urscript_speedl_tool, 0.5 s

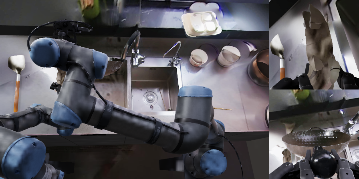R -174 719 441, 7 83 55, 99 0 -12, 36. L -338 1080 427, -47 66 59, 77 63 -8, 41. Camera 1396, 7 93 36, 100 -8 0

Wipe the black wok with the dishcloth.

speedl(in_tool([0.001, 0.000, 0.000, 0.00, 0.00, 0.00]), a=5) # right
rq_move(255) # right
speedl(in_tool([0.010, 0.016, -0.013, -0.05, -0.02, -0.03]), a=5) # left
rq_move(249) # left
